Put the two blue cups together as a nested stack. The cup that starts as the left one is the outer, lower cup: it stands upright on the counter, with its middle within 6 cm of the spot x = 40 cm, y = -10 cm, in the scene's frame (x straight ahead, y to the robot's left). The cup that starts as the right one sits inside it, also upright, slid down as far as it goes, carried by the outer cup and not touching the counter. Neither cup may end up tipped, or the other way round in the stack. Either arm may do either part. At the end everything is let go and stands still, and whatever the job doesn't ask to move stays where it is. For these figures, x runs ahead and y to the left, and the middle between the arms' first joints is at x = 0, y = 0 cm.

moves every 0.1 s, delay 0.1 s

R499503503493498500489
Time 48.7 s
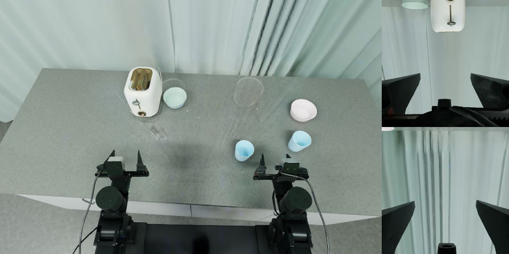C561 R569672318502516599400499502084 L440667320498509600400498498084

R498507506486496500489
R494510512483495501483
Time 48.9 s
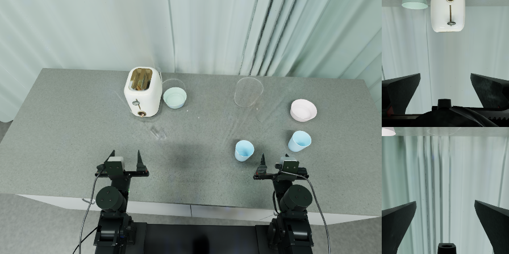C561 R570674318502523597400499502077 L440667320498509600400498498084

R492513516482494501488
R491516520482494500483
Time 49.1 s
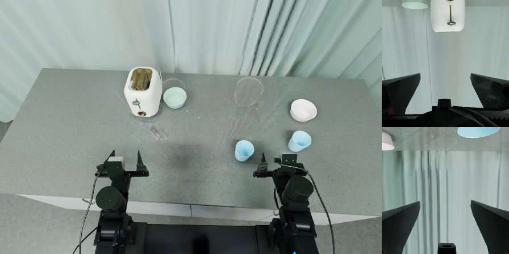C561 R569677321498536593400498499066 L440667320498509600400498498084

R491516523484494500488
R491519523483494500488
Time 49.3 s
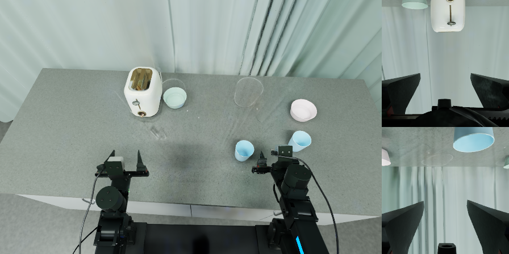C561 R568681324495548588400497496056 L440667320498509600400498498084

R490519523483494501493
R490520523482494501500
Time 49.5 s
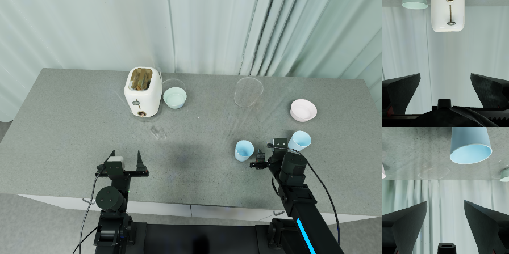C561 R566685329492558581400496493049 L440667320498509600400498498084

R491522520482494501500
R494514512488496500500
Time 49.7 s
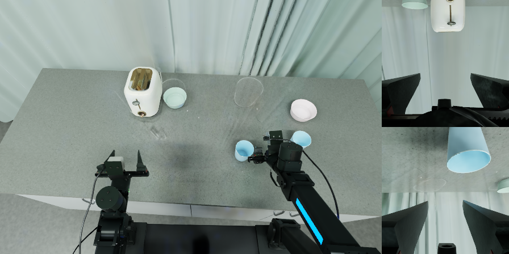C561 R565689333489568573401494491047 L440667320498509600400498498084

R494513509490496500500
R494514510490496501500
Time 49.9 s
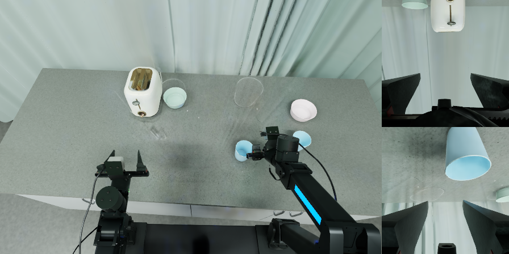C561 R564692336487573567401493489047 L440667320498509600400498498084

R494515509489496501500
R495511506492497501500
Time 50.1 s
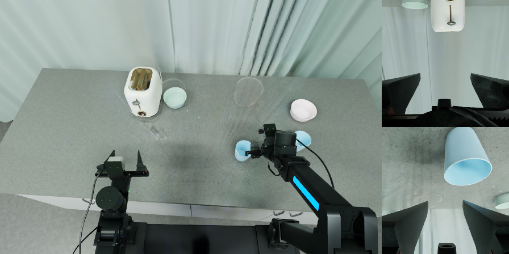C561 R564695338486577562401491487047 L440667320498509600400498498084

R496510504493498500500
R497509503494498500500
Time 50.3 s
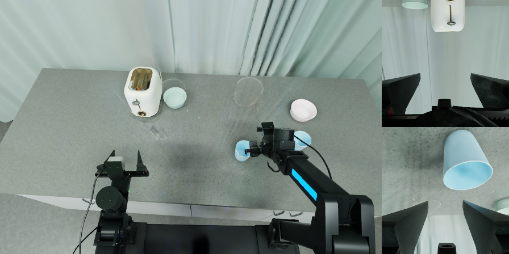C561 R563697339484580557401491487047 L440667320498509600400498498084

R497509502494498500500
R498508502494498501500
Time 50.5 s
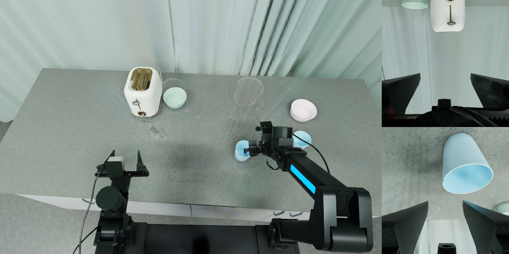C561 R563699339484583554401490486047 L440667320498509600400498498084

R497508502494498501500
R497508502494498501500
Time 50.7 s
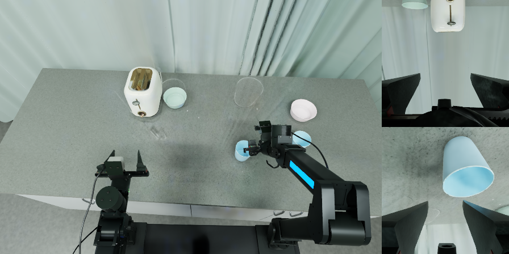C561 R563700340483584551402489486047 L440667320498509600400498498084

R498506501495498501500
R498504500497498501500
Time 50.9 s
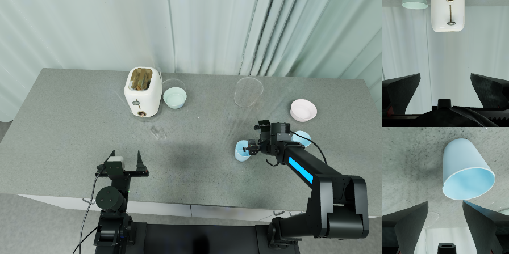C561 R562701340483586548402489485047 L440667320498509600400498498084

R498502500
hold
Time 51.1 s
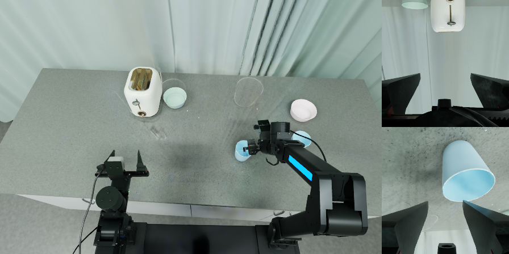C561 R562702340482587547402488485047 L440667320498509600400498498084

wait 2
R498509501
R498517502
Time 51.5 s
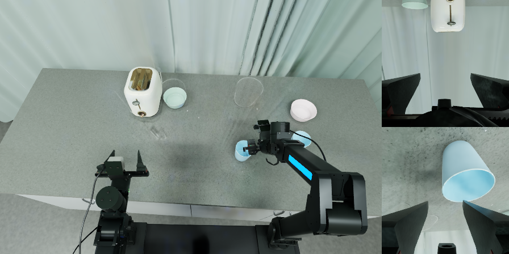C561 R562702341482587546402488484047 L440667320498509600400498498084

R498520504
R498519505
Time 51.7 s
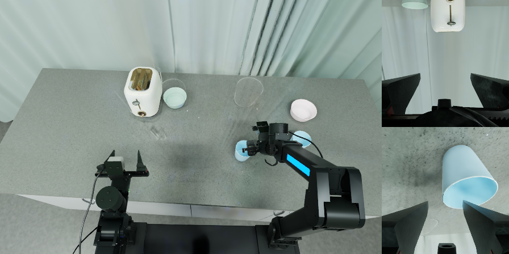C561 R562706341482587545402487484047 L440667320498509600400498498084

R498514505502500500485
R499511503501500500485
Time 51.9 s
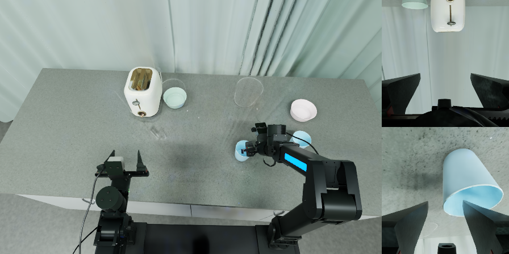C561 R562710341481587545402487484044 L440667320498509600400498498084

R500505502501501500460
R500502501501501500467
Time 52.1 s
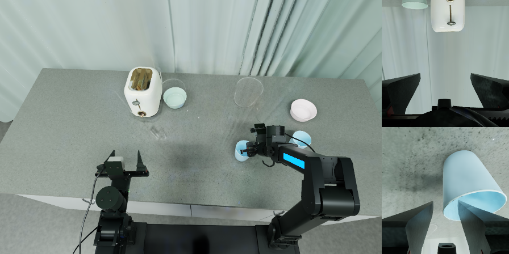C561 R562711342481587546402488484026 L440667320498509600400498498084

R500501500501501500482
hold
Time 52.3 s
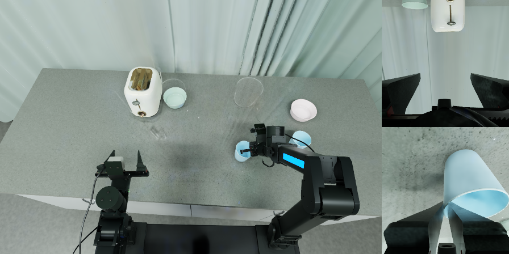C561 R561711342481587546402488484005 L440667320498509600400498498084

hold
hold
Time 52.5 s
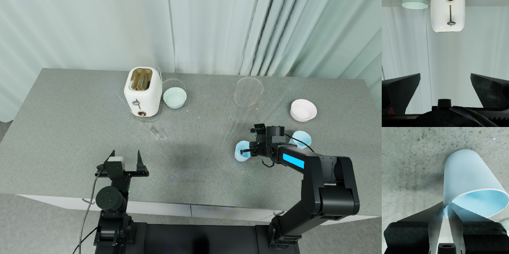C561 R561711342481586547402488484005 L440667320498509600400498498084

R497488502499499500496
R493476504499497499496
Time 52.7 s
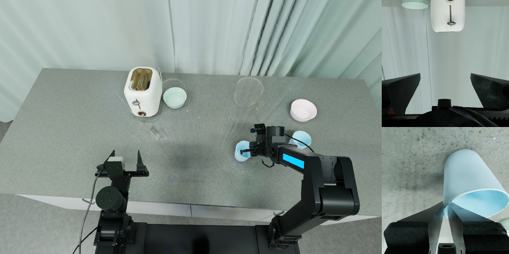C561 R561711342481587546402488484005 L440667320498509600400498498084

R482475512500496500496
R474483515499496500496
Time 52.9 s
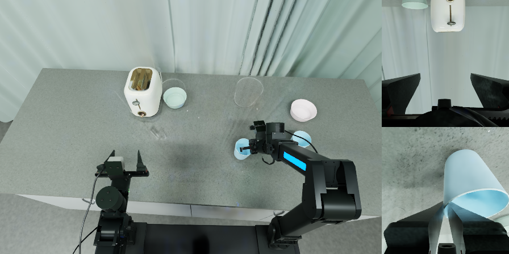C561 R559706344481586546402488482005 L440667320498509600400498498084

R471489516498497500496
R471496517499497500496
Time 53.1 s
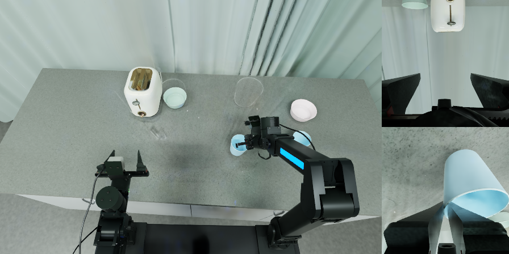C561 R554703347479587545403488478005 L440667320498509600400498498084

R471501518499496500496
R477504514499497500496
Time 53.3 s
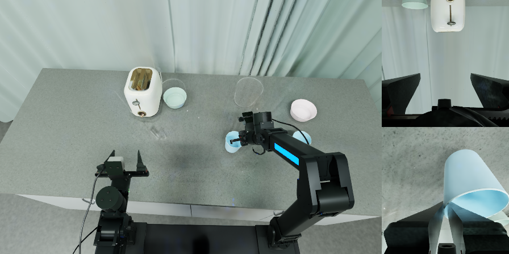C561 R548703351478587544404488475005 L440667320498509600400498498084

R482506513500497499496
R485509511500498499496
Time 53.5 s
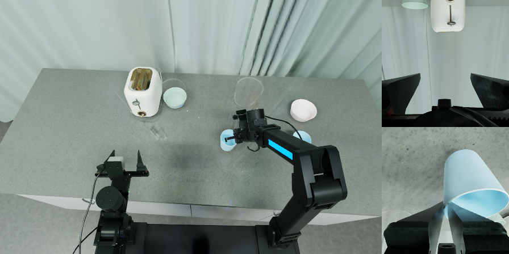C561 R544704353476587543405488473005 L440667320498509600400498498084

R486509511500497500496
R491504509
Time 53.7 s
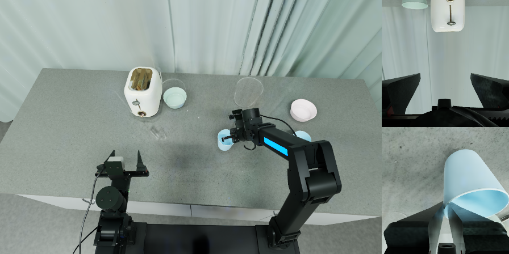C561 R541706355476588542405488471005 L440667320498509600400498498084

R494504507501498500496
R494506505501497500496
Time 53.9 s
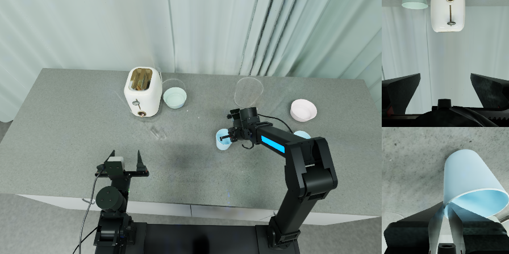C561 R540707356476588542405488470005 L440667320498509600400498498084

R494507505
R495506505500497501496
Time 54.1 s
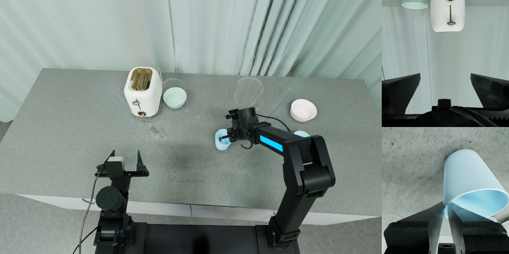C561 R539709356476588541406488469005 L440667320498509600400498498084

R495504505
R497505503501497501496
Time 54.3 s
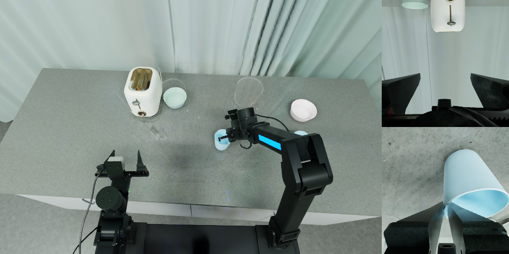C561 R538710357475588541406488468005 L440667320498509600400498498084

R498506503
R498506502500497500496
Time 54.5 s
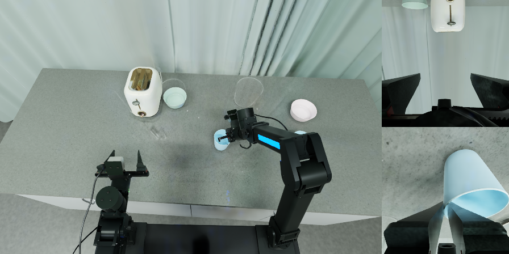C561 R538711357474588541406488467005 L440667320498509600400498498084

R499503501500498500521
R499501501500499500521
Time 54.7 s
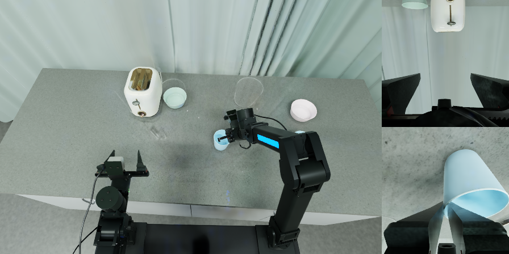C561 R537711358474588541407488466007 L440667320498509600400498498084

R500502500500499500516
hold
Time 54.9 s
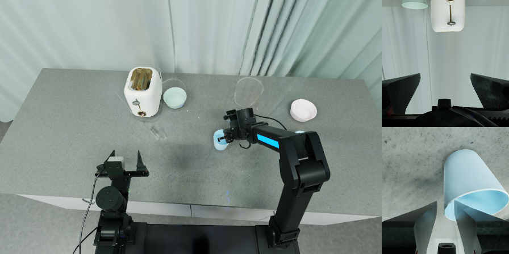C561 R537711358474588541407488465024 L440667320498509600400498498084

hold
hold
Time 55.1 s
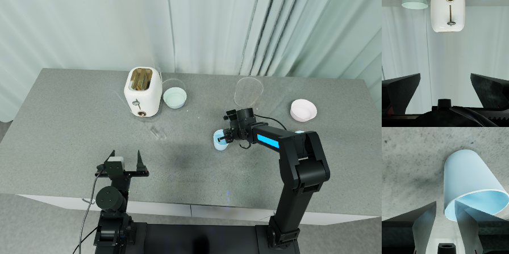C561 R537712358474588541407488465025 L440667320498509600400498498084

hold
hold
hold
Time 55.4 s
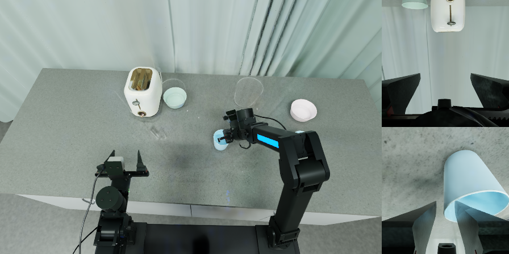C561 R537712358474588540407488465025 L440667320498509600400498498084

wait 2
R502489500500502500505
R504478500500504500505
R517474499500507500508
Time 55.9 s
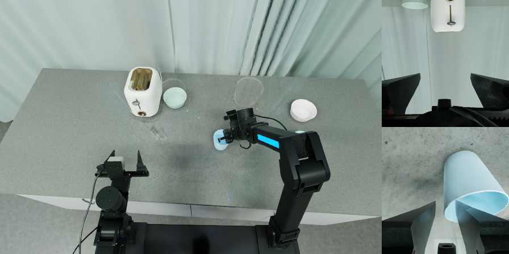C561 R538710357474588540407488465027 L440667320498509600400498498084

R531479498500510500506
R538485496499511500500
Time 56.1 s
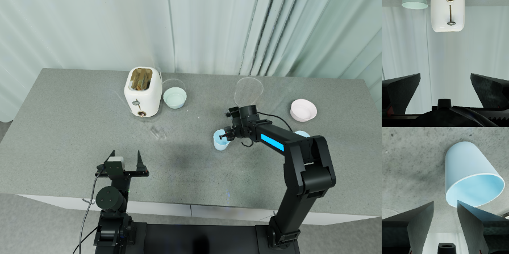C561 R541705358475587542406488468032 L440667320498509600400498498084

R538489495499511500506
R537491495500511500505
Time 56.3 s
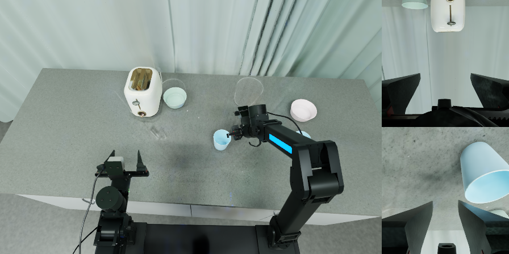C561 R549703357478587544404488476035 L440667320498509600400498498084

R538492495500511500500
R523494497500507500500
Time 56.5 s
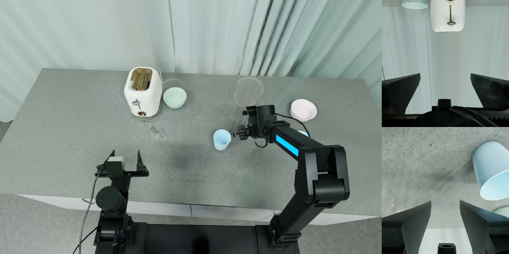C561 R556701356481587545402488482038 L440667320498509600400498498084

R523494497500507500505
R529495495499509500505
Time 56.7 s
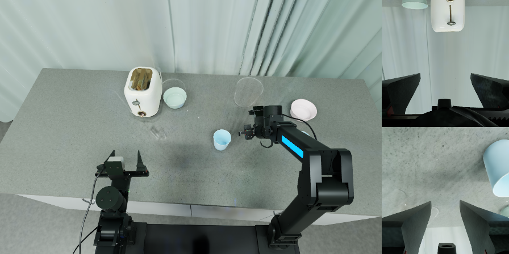C561 R560701356483587546402488487039 L440667320498509600400498498084

R539494495500512500500
R525496497500508500500
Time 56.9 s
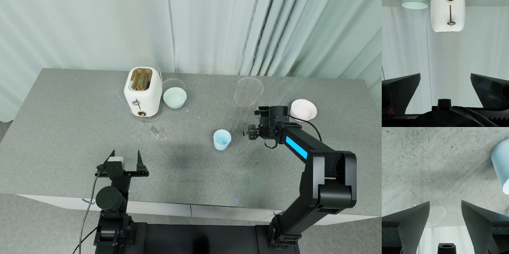C561 R567700355486587547401488493042 L440667320498509600400498498084

R524496497500507500500
R530496496500509500500
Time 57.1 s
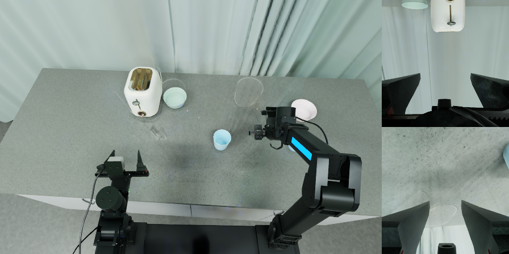C561 R571699354489587548401488498043 L440667320498509600400498498084

R539495495500512500500
R524497497500507500500
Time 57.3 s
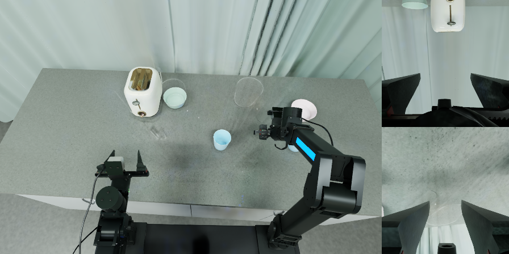C561 R578699353492587548401488504043 L440667320498509600400498498084

R523497497500507500500
R530497497500509500500
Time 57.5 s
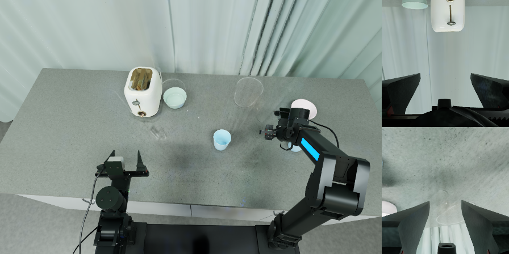C561 R583699353494587549401488509043 L440667320498509600400498498084

R539497496500511500500
R525497498500507500500
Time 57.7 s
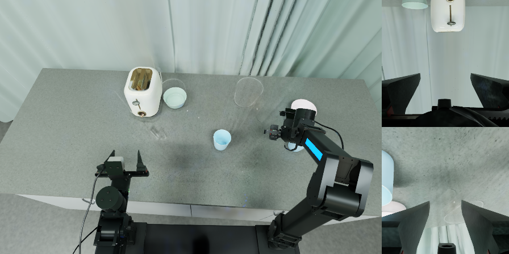C561 R589698352497587549402488515043 L440667320498509600400498498084

R523499497500507500500
R529499497500508500500
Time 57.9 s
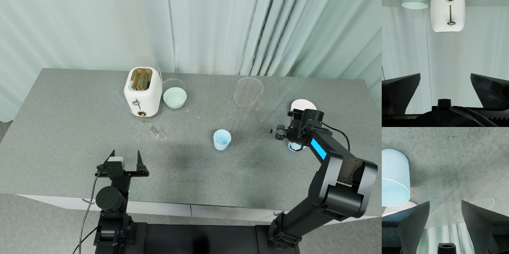C561 R594698351499587549403488520043 L440667320498509600400498498084

R539499496500511500500
R525498498500507500500
